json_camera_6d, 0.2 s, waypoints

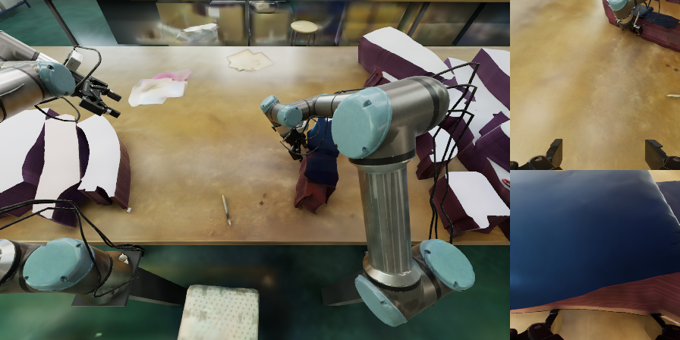R 236 -71 978, 59 63 51, -33 76 -55, 88. L -465 -215 714, 57 31 76, 32 77 -55, 88. Camera 762, 0 -58 -81
{"right": {"position": [0.236, -0.071, 0.978], "rotation": [0.736, -0.158, -0.658, -0.332, 0.763, -0.554], "gripper": 0.088}, "left": {"position": [-0.465, -0.215, 0.714], "rotation": [0.754, -0.563, -0.339, 0.324, 0.767, -0.554], "gripper": 0.088}}

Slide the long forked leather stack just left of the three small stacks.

{"right": {"position": [0.259, -0.060, 0.969], "rotation": [0.745, -0.180, -0.643, -0.297, 0.773, -0.561], "gripper": 0.087}, "left": {"position": [-0.465, -0.215, 0.714], "rotation": [0.753, -0.564, -0.338, 0.325, 0.766, -0.554], "gripper": 0.087}}
